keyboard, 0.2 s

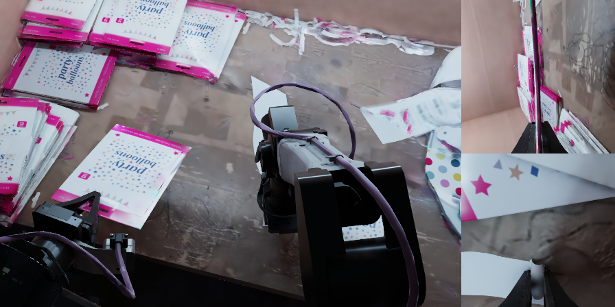R 86 819 310, 0 100 -2, 9 -2 -100, 8. L -196 656 276, 30 40 87, -15 92 -37, 4. Camera 833, 0 88 47, 100 0 0

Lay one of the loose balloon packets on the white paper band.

R> d4 r12 w1 q2 x8 L> x4
